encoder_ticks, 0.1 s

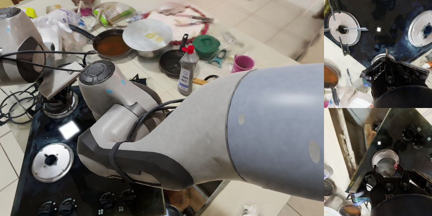R joints 34 23 15 -112 -10 134 10, 414 128 126, 2 -1 -100, -71 71 -2, 74. L joints -17 16 22 -121 -8 137 -46, 572 375 133, 0 0 -100, -83 56 0, 4. Camera 148 2 748, 55 2 -84, 4 -100 0
2434,2306,2223,779,1936,3573,2159,74,1852,2235,2302,669,1952,3603,1528,4

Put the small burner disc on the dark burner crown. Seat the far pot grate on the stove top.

2438,2357,2222,813,1930,3585,2164,60,1852,2235,2302,669,1952,3603,1530,0
